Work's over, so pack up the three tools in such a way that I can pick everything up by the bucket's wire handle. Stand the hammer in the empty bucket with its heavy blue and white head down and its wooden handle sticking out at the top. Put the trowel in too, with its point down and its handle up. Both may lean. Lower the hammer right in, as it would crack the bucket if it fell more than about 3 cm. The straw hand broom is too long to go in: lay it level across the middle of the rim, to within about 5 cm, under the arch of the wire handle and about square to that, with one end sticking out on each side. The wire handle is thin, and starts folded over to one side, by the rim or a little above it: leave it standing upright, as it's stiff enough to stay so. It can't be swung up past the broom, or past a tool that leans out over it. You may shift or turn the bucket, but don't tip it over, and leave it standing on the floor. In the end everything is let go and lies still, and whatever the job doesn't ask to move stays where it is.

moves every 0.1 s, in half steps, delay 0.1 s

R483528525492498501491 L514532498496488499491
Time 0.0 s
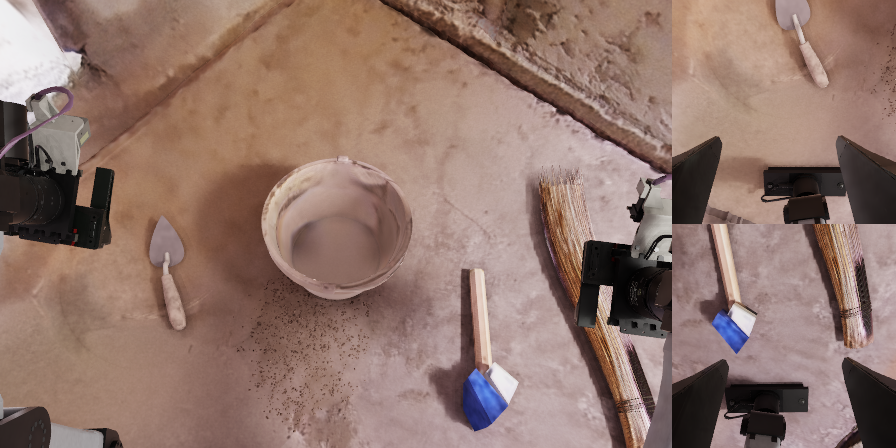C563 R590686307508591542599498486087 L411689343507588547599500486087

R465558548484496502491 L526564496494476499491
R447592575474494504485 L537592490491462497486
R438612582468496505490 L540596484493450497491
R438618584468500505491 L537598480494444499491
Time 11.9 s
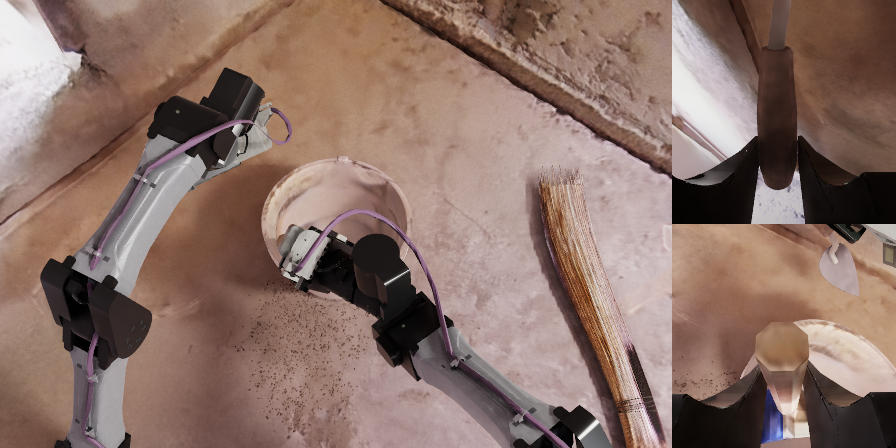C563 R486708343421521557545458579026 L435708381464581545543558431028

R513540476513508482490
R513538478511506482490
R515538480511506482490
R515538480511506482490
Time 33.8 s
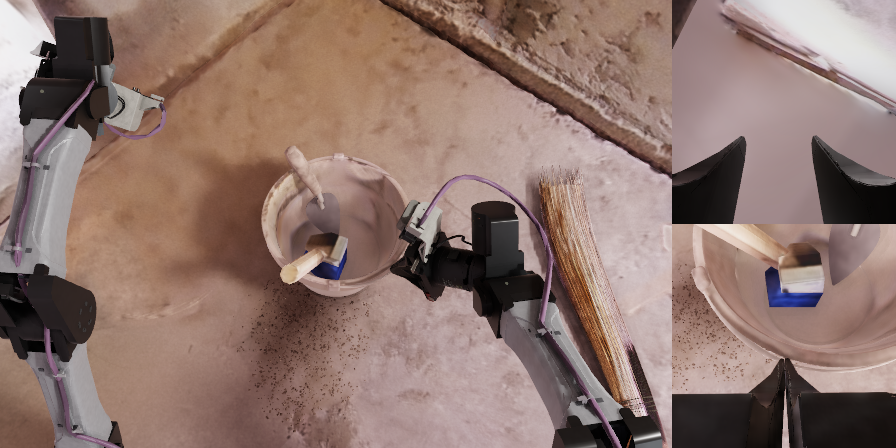C563 R526723340421548538546504589000 L388681406443556561470555422050

R513476520503510491500
R513476518501510492500
R513476520501512492500
R513476522501512492500
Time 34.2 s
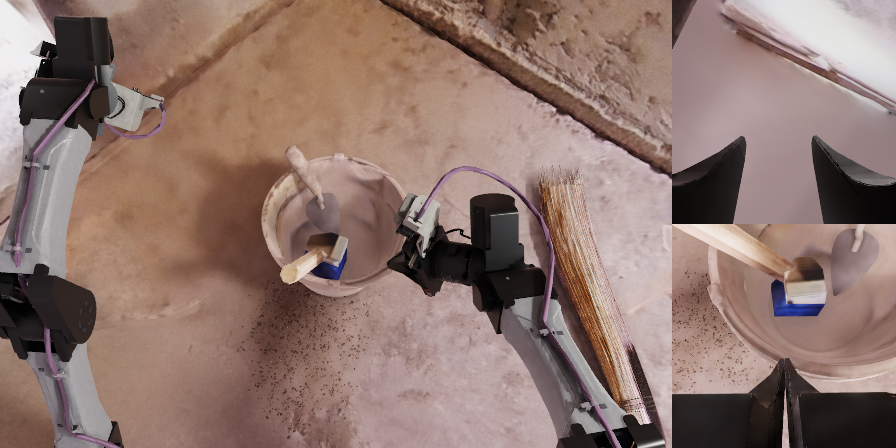C563 R524719340420547537544503590000 L388681406443556561470555422050

R515484520501512492500
R517490522501514492500
R521498521500514490500
R523502521499514490500
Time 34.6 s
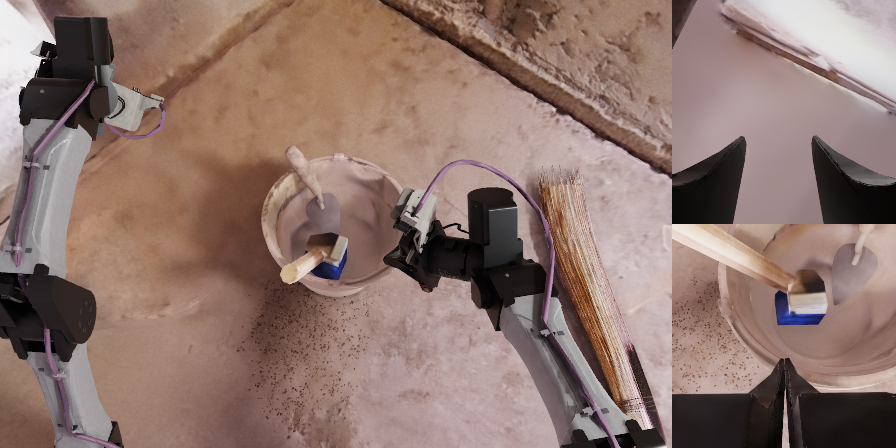C563 R523716340420546537543503590000 L388681406443556561470555422050

R526502522500514490500
R526504522500514490500
R526506522500514490500
R526504522500514490500
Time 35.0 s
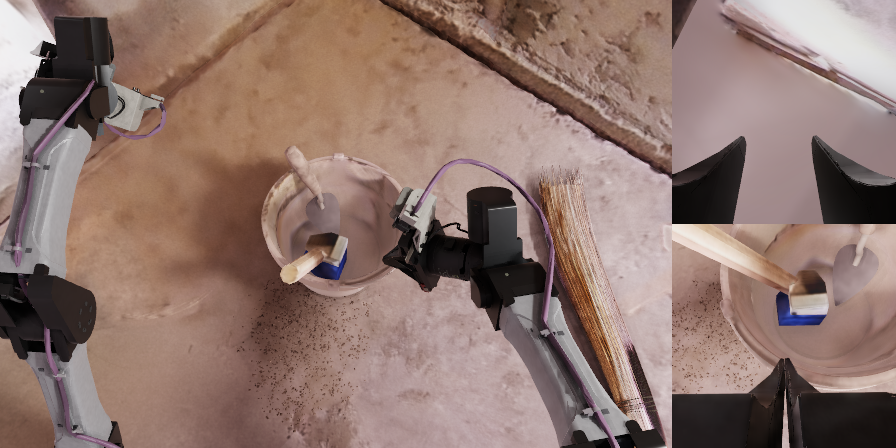C563 R522715340420547537544503590000 L388681406443556561470555422050

R523506521501514492500
R521508517501510494500
R516508512499508496500
R509506507
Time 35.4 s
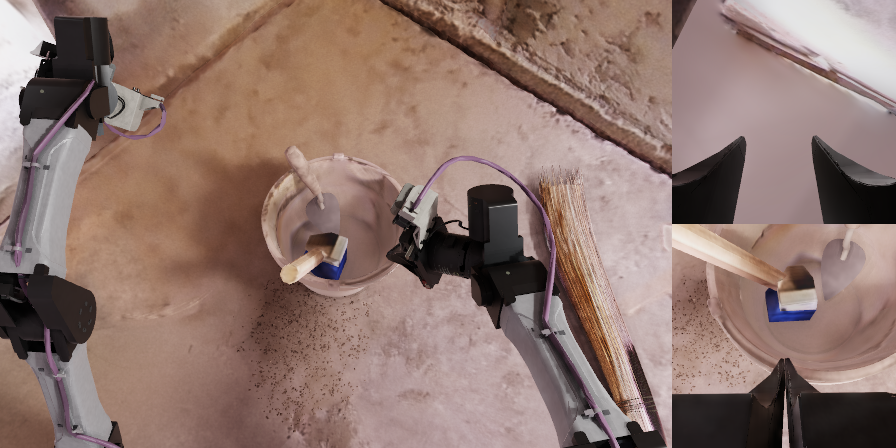C563 R524715342423549541548501588000 L388681406443556561470555422050

R507504505
R502504502
hold
hold
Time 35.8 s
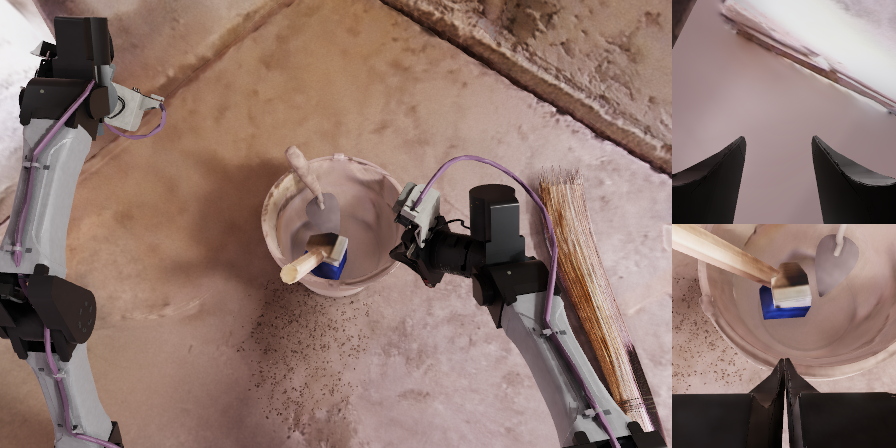C563 R525715343424550542549501587000 L388681406443556560470555422050

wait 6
R500504500
R500504500
R500504498
R500504498
hold
R509498495488504512514
R519490489479510521507
R528496484462518540507
R529506475451524552500
R525526466437528564510
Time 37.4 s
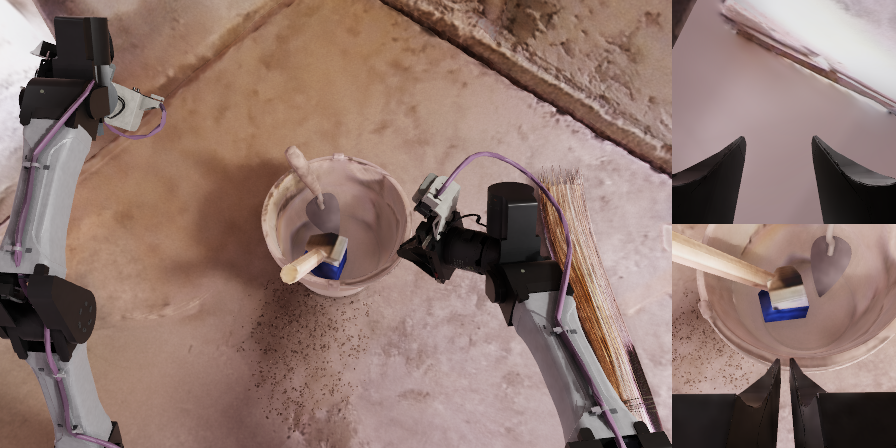C563 R529714344422544544554514583007 L388681406443556560470555422050

R521534463426528572509
R512538462420530577512
R507546465415530580508
R501560465407528583511
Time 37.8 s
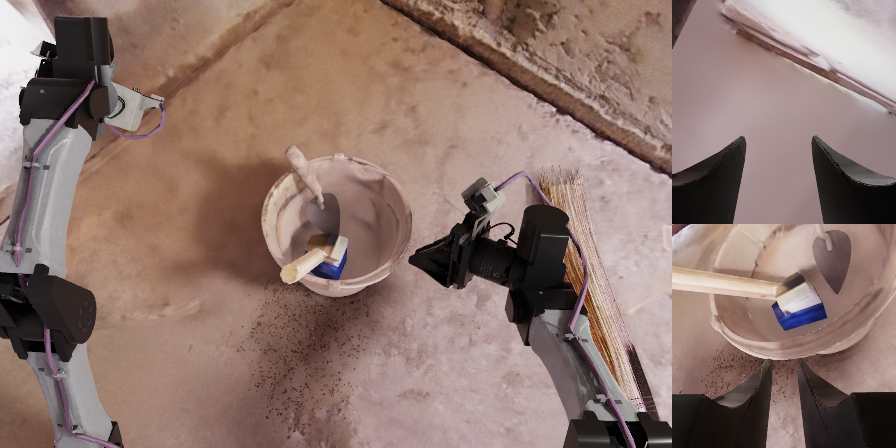C563 R534719342417526550555550566021 L388681406443556560470555422050

R502566471401528584507
R498562476397530584500
R495556481397532584500
R493540491406530577500
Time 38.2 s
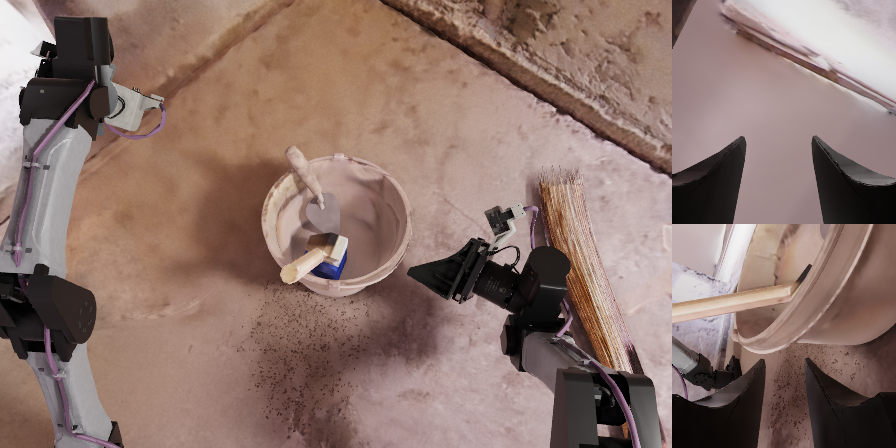C563 R533728338417509555530590532029 L388681406443556560470555422050

R494532503413530570500
R494518511435526552500
R488512514451520538500
R486506514471514523500
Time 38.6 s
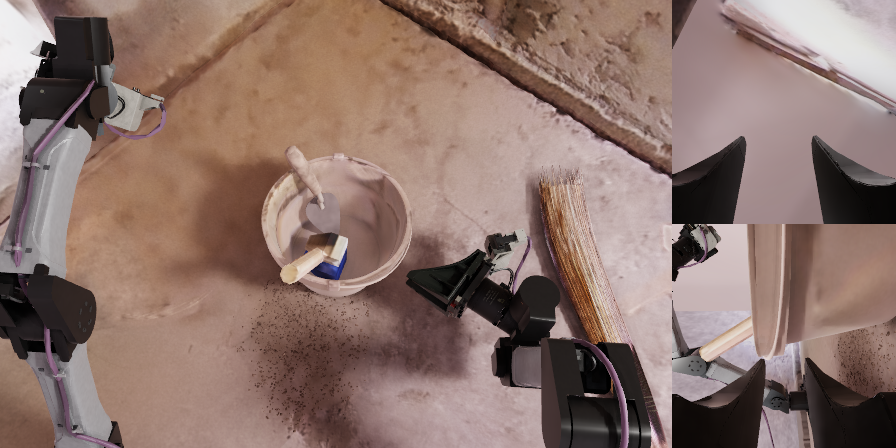C563 R533731338421505561507600500029 L388681406443556560470555422050

R488506512481510511500
R491506509491508505500
R493504507494506501500
R495504505496506501500
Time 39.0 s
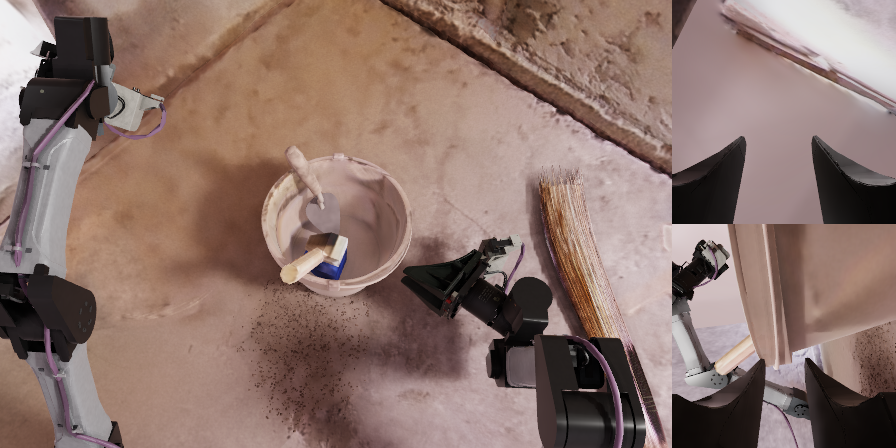C563 R531731339423505563499600491029 L388681406443556560470555422050

R495504505
R495502505
R494504503
R496502503
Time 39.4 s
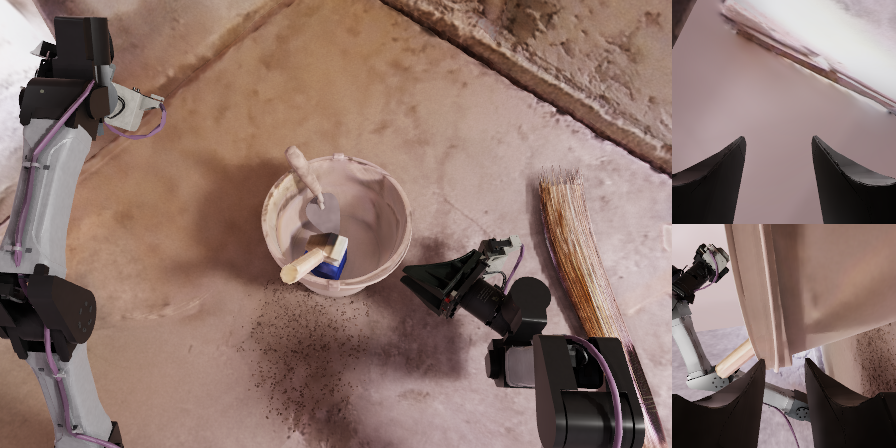C563 R531731340423506564499599490029 L388681406443556560470555422050

hold
hold
hold
hold
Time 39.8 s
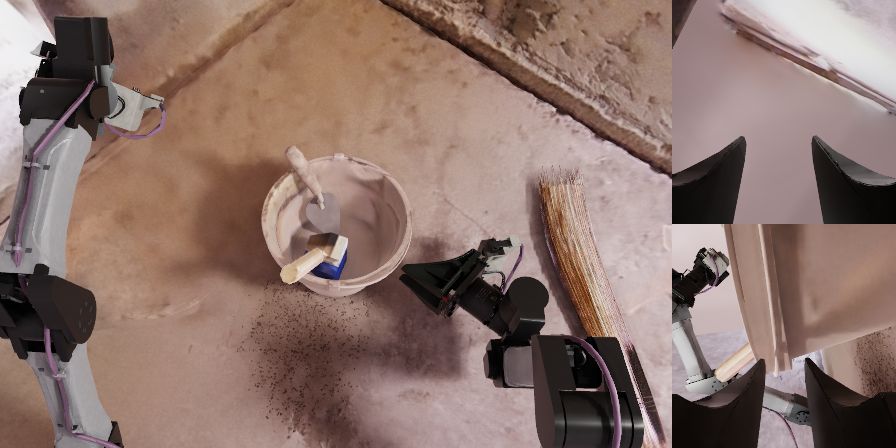C563 R531731340424506565499599490029 L388681406443556560470555422050

R499502496
hold
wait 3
R496494501
R492488503
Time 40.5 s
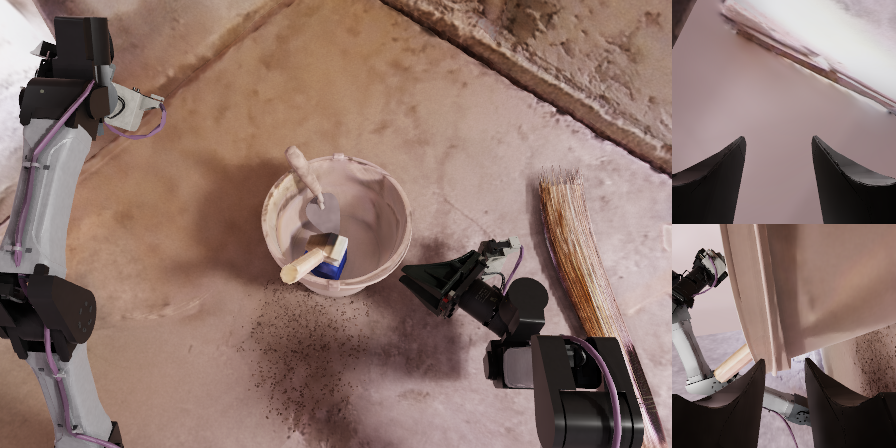C563 R531732340424507565499599489029 L388681406443556560470555422050

R491484507
R492478511
R492472515508502499495
R493470519510502500495
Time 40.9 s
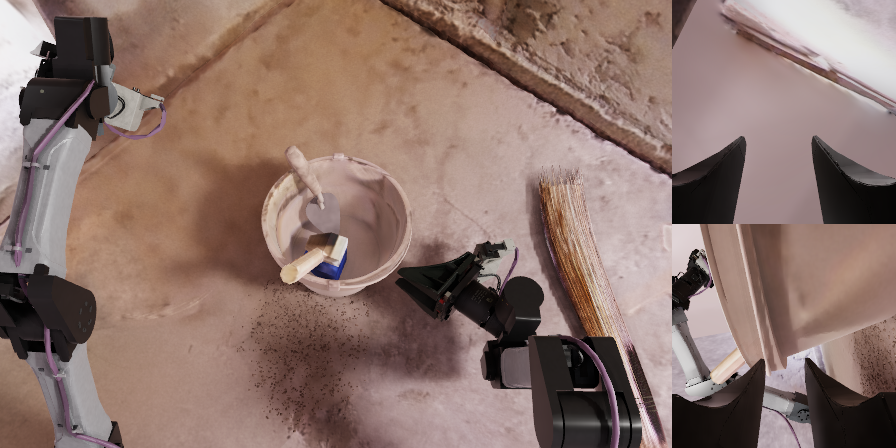C563 R529733339424509564499599485029 L388681406443556560470555422050

R495468521512502500500
R495470521510502500500
R497472521510502500500
R497474519510502500500
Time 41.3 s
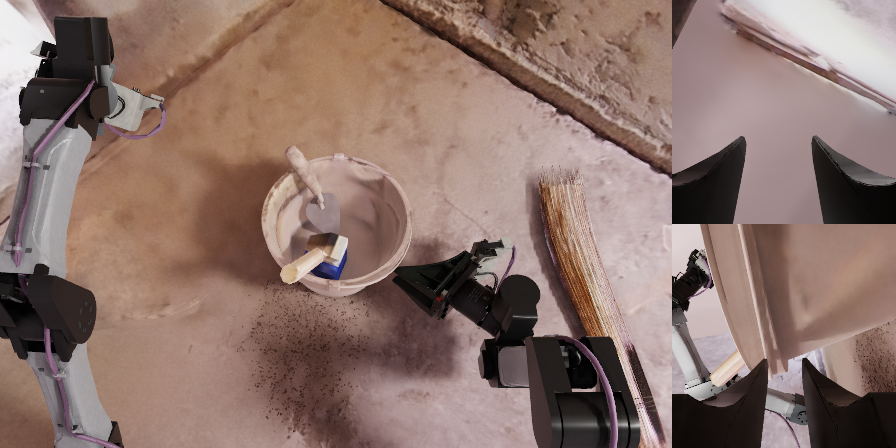C563 R528733340424509564499599486025 L388681406443556560470555422050

R499474518508502501492
R499476518508502501492
R499474518508502501495
R500476516508500501500
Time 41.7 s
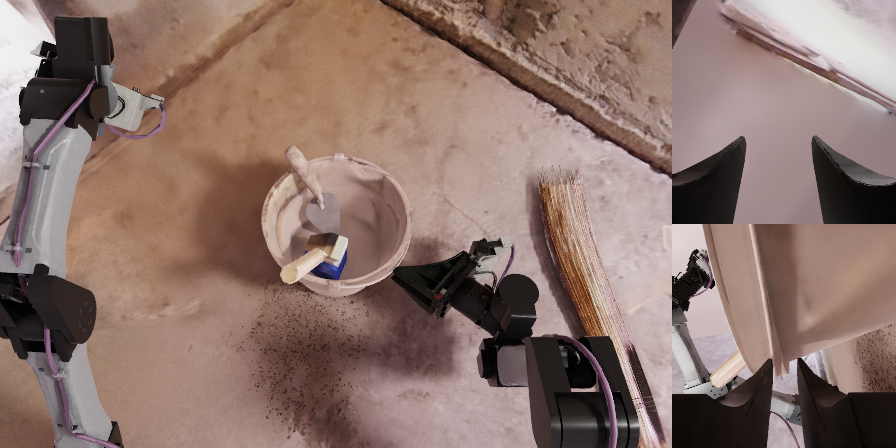C563 R527732340424509564499599486018 L388681406443556560470555422050

R500476516508500501500
R500476516508502501500
R500482512506502501493
R500492502502500500493
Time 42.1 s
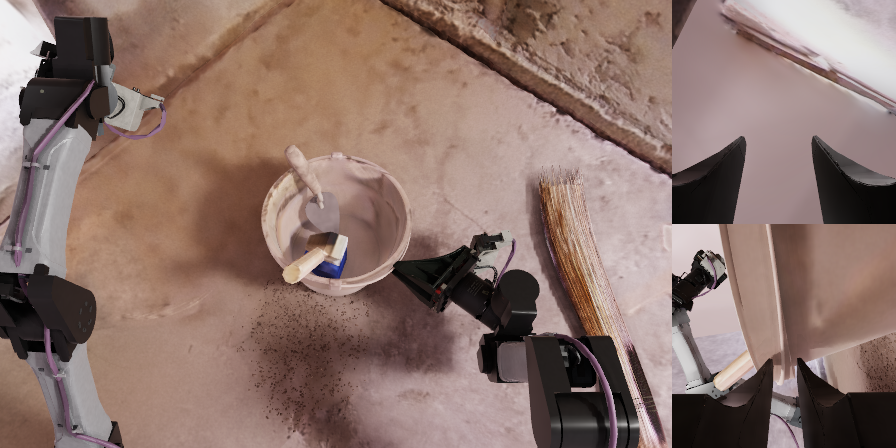C563 R528731342424507565499599488015 L388681406443556560470555422050

R498492500
R498496500
hold
hold
